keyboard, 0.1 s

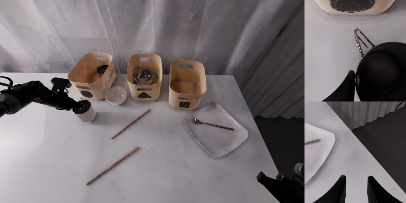R 363 433 62, 47 63 61, 80 -2 -60, 25. L -364 539 386, 9 91 40, 98 0 -22, 5. Camera 638, 0 80 61, 100 0 0

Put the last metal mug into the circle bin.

L> f1 x5
